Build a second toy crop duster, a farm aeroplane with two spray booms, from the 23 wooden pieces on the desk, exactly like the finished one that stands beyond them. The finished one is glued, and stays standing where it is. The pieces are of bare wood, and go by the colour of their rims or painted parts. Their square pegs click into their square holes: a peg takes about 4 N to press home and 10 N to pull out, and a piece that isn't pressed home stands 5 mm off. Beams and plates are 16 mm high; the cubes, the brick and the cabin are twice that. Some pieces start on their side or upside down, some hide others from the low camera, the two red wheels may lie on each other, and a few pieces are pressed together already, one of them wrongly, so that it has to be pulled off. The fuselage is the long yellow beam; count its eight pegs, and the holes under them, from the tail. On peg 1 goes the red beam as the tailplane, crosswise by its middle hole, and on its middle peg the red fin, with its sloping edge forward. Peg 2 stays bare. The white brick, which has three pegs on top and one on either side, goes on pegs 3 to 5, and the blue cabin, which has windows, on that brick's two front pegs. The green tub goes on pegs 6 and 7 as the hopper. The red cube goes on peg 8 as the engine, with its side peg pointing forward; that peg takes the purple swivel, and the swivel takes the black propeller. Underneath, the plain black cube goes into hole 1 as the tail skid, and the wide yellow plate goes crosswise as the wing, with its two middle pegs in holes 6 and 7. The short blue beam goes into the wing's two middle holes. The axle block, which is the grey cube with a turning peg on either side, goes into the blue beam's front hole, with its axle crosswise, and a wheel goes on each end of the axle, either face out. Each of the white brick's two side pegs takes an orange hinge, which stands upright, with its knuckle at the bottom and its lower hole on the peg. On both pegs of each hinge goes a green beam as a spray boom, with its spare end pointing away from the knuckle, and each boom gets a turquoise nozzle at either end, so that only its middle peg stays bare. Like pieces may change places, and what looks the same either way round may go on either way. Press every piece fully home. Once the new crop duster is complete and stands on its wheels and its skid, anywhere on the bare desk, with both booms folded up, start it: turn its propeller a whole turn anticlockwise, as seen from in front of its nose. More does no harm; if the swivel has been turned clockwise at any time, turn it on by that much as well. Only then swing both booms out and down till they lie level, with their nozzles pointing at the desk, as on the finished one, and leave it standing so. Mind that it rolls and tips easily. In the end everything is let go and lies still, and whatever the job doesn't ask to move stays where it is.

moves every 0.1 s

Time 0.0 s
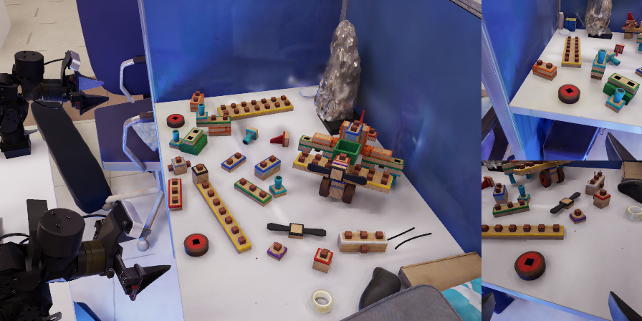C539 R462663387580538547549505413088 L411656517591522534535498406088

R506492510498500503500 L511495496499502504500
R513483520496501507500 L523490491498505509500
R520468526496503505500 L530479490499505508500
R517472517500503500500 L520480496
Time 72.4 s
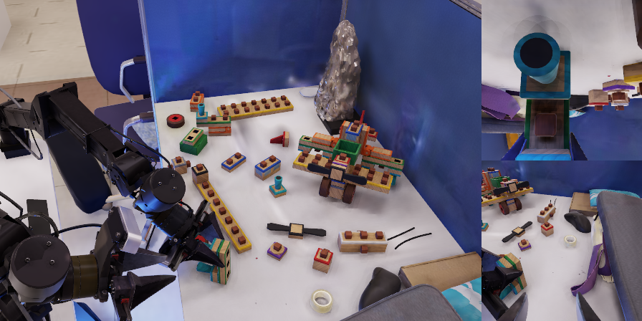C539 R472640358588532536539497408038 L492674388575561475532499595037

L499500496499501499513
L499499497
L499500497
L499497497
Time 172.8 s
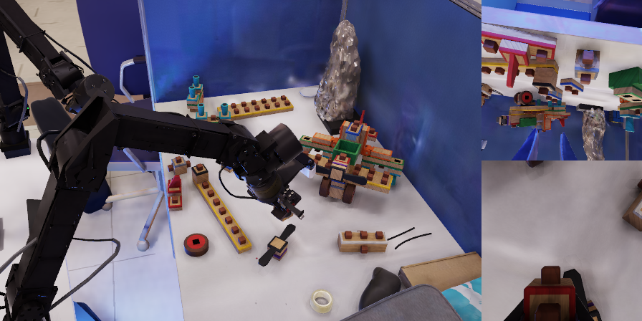C539 R522672419538588528560500420031 L449661460572569508477513596020

R481495526502525498490
R481495526501525498490
R481496525501525498490
R480497524501525499490
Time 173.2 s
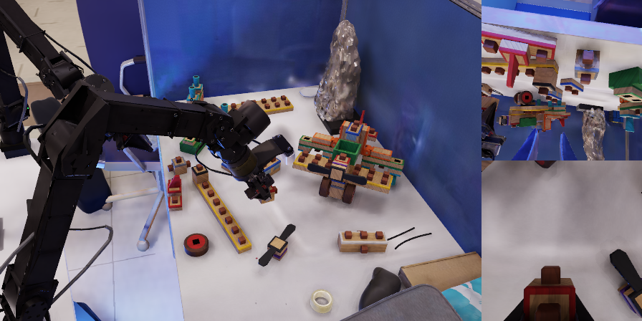C539 R512670432546587516533500406031 L449661460572569508477513596020

R479502523501525499490
R479506522500525500490
R481511520500524499490
R484514516500521499490
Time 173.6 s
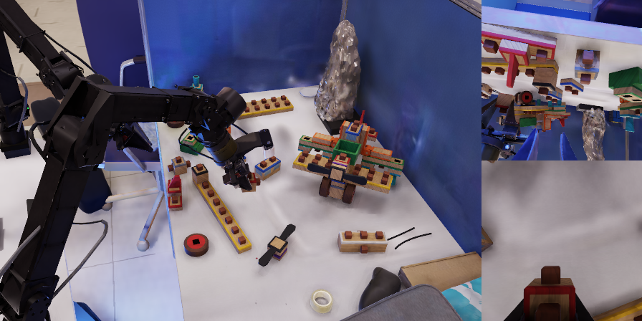C539 R504674442548588504508500400031 L449661460572569508477513596020

R489513510500517499490
R496512503500511498490
R501512499500506497490
R504512497499504497490
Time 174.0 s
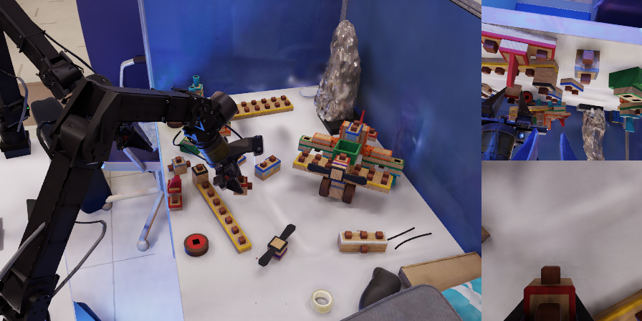C539 R500679444547588499497500400031 L449661460572569508477513596020

R505511498499503497490
R505508498499503497490
R504507498500502497490
R503504498500502497490
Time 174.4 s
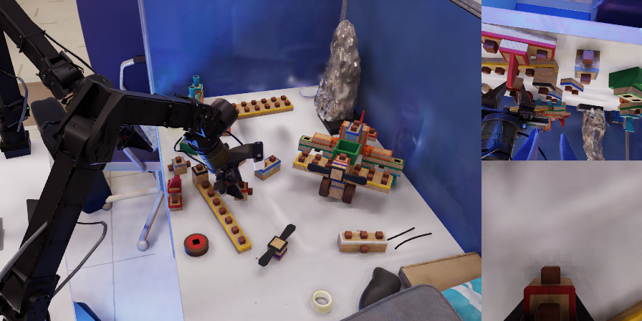C539 R501683444548588498496500400031 L449661460572569508477513596020

R504504498499502498490
R504504499
R504506498
R504502498500501497490
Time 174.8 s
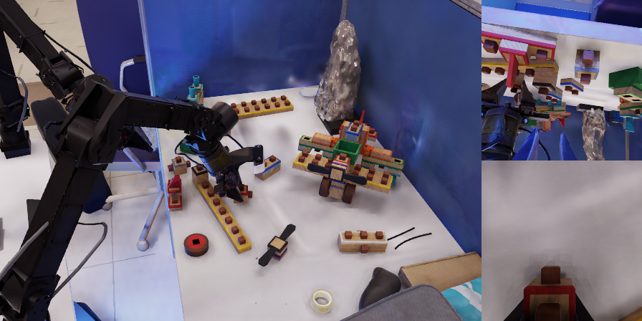C539 R501685444547588498496499400031 L449661460572569508477513596020

R504500498500501497490
R503498498500501497490
R504497499500502497490
R504496498500502497490
